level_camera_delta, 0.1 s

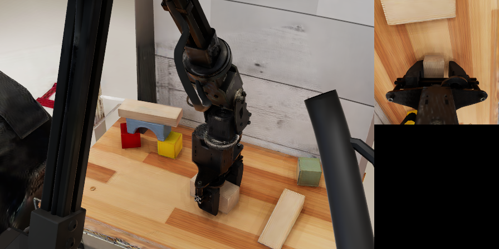R 43 469 462, 0 100 -1, -60 0 -80, 42. Camera 487, 0 61 80, 100 0 0

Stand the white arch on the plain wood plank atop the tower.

R498499504501500500458
